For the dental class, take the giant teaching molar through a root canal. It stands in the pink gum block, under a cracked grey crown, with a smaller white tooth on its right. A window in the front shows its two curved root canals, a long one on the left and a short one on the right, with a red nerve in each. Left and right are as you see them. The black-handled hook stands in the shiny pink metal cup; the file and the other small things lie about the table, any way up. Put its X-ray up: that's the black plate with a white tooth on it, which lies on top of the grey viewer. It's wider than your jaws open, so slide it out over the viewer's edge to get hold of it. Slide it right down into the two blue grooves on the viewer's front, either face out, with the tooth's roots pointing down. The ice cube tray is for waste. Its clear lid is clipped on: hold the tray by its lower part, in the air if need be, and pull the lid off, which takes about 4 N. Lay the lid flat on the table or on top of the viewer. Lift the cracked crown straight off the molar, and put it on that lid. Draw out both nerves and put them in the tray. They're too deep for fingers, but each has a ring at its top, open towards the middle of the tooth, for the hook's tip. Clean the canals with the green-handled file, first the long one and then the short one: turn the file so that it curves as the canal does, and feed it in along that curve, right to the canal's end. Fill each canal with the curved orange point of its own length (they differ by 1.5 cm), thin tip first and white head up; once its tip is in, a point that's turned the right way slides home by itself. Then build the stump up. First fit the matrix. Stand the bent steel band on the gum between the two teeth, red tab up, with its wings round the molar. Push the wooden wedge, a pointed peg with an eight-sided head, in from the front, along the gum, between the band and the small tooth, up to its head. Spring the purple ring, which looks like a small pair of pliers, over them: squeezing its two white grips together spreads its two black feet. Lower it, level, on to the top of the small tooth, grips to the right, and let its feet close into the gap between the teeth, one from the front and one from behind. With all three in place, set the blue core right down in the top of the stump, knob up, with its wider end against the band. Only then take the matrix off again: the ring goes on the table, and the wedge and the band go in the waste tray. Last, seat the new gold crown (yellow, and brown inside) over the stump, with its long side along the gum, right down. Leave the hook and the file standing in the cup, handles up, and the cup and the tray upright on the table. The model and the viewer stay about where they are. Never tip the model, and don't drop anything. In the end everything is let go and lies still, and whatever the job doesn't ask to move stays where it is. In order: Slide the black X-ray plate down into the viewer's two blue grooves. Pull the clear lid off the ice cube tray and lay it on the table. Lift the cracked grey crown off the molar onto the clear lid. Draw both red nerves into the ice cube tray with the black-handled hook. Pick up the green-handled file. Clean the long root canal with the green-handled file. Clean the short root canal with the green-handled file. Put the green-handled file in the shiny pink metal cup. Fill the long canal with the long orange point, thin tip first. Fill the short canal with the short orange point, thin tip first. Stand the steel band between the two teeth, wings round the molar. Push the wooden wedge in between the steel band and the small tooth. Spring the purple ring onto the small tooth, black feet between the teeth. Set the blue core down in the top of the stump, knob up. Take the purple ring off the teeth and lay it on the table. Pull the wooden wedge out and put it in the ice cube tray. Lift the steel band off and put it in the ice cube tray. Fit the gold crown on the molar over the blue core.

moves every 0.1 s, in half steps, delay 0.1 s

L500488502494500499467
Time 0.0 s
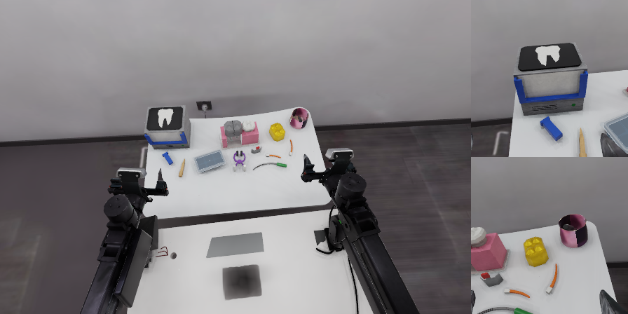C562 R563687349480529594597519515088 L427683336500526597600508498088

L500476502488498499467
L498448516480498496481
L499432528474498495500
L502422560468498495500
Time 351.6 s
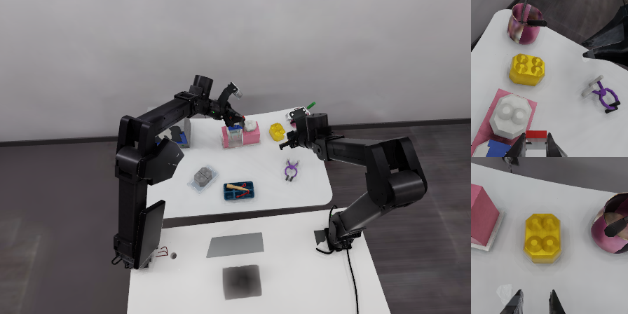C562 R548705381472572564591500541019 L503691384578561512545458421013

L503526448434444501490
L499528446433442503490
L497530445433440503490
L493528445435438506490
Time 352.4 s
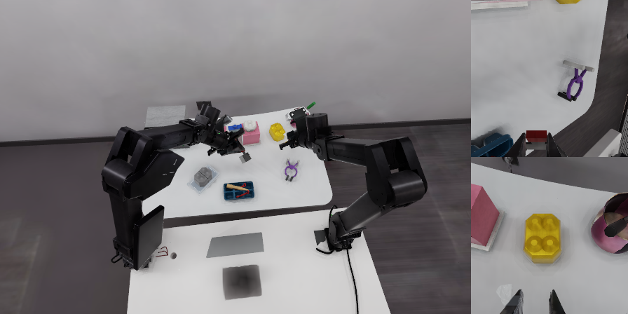C562 R548705381472572564591500541019 L502702359567574505572434521013

L478520441443432508490
L474518439445430509490
L472518437445428511490
L470520437447426511490
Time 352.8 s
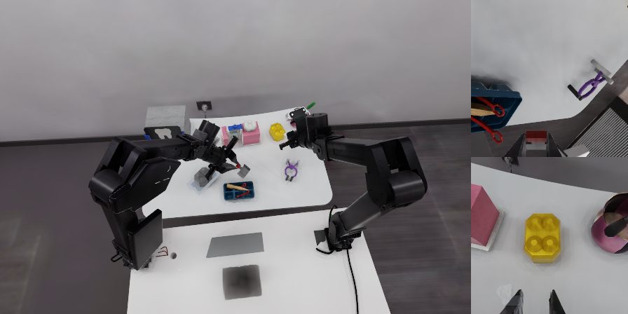C562 R548705381472572564591500541019 L498706346561579503556454569013

L468520438449426511490
L467524446451426509490
L470526455455426510490
L477532470461436510490
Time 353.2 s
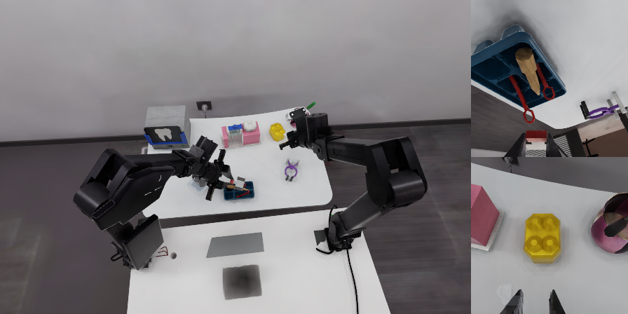C562 R548705381472572564591500541019 L492710334555583502520485597013

L482534482467444511490
L488526495479462508490
L492518499487476507490
L496510504496486504490
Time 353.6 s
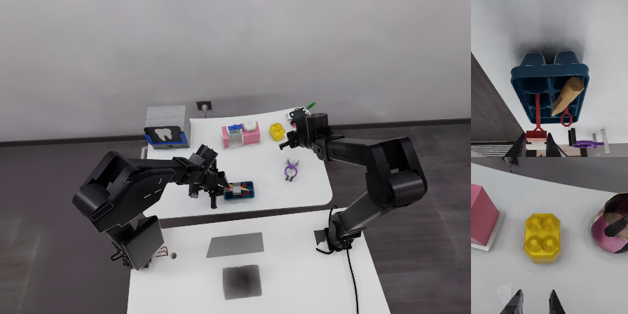C562 R548705381472572564591500541019 L490715332552586501496502600013

L496506504500492504490
L496506504
L496506502
L496506502
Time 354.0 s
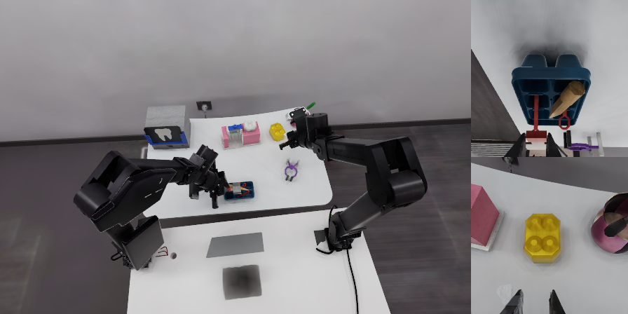C562 R548705381472572564591500541019 L490715332552586501494503600013

L496506502
L496504502
hold
hold
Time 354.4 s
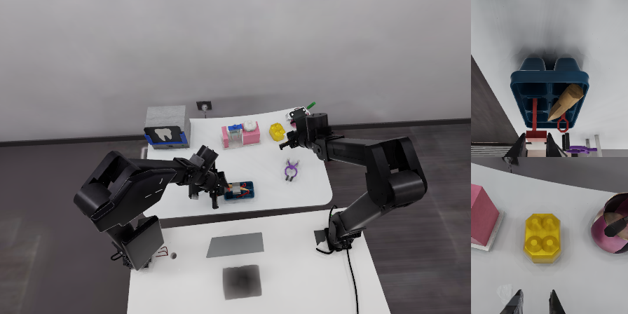C562 R548705381472572564591500541019 L490715332550586502493502600013

hold
hold
L502516502506500499490
L504532504511500495490
L503540506508500497490
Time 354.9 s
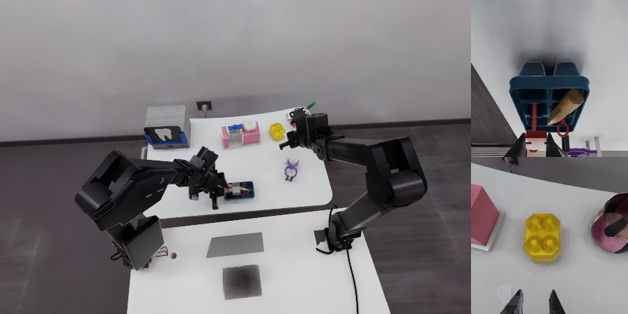C562 R548705381472572564591500541019 L489719332551586504493500600013

L503538506
L502528504
L502518502500502500490
L498510500
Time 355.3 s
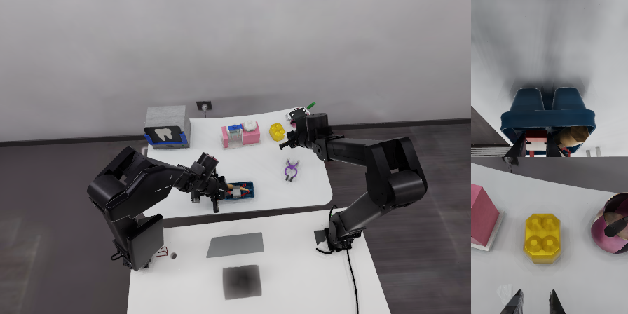C562 R548705381472572564591500541019 L491724332553585505493498600013

L494508499
L492508499
L492508499
L492508499
L492508499
L492508499
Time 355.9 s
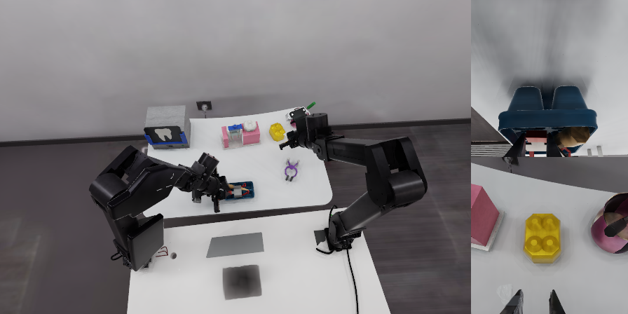C562 R548705381472572564591500541019 L491724332553585505494498600013

L492506499
L492504499
L492504499
L492504499
L492504499
L494504499
L494504499
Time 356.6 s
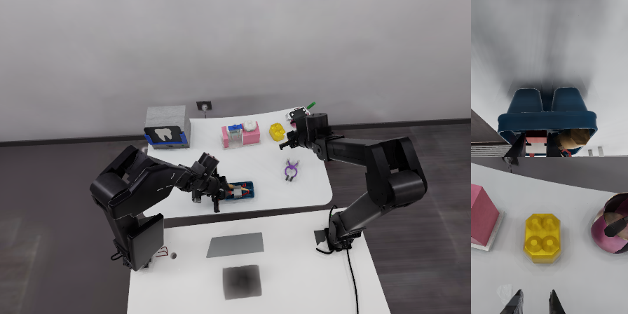C562 R548705381472572564591500541019 L491724332553585505494498600013

L494504499
L496504500
L496502500
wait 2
L508496505
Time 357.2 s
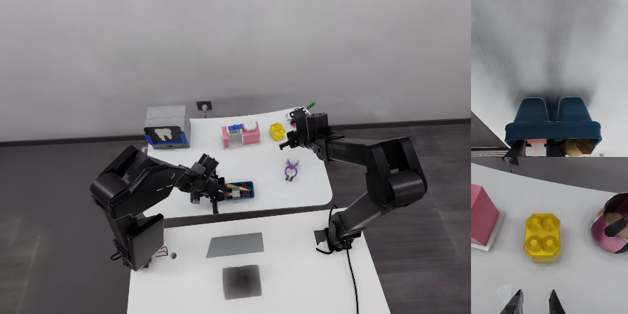C562 R548705381472572564591500541019 L489725331550586504494499600013

L508496505
R494510516504500500500 L508496505502500496514
R489520529506500501500 L506496505502500496509
R484544541506502501540 L504496504500500496506
R479558548504502502540 L502496504
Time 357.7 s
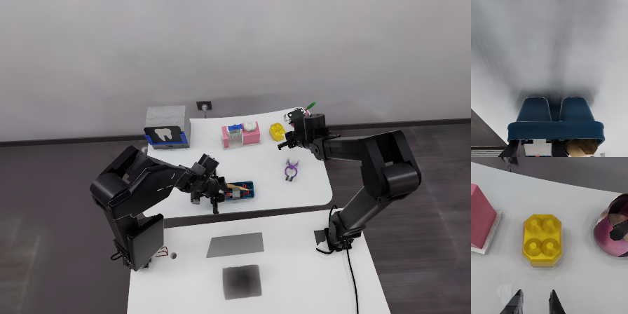C562 R547711385472571565591499541032 L489725331551586504494499600020

R484554537502500502532 L494486499
R489538527502500500513 L486476497500502500500
R495518514500500500500 L481452494
R500506504 L483432486497508494500
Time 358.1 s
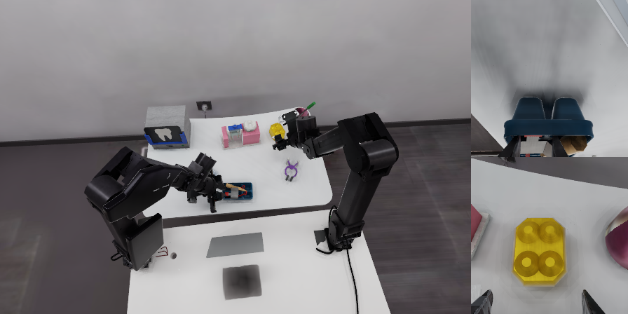C562 R544720390472571564591500541063 L485723332547588506491498600020

L495434493509518487500
L508444499520530482500
L513450509536544480500
L512450517548554479500
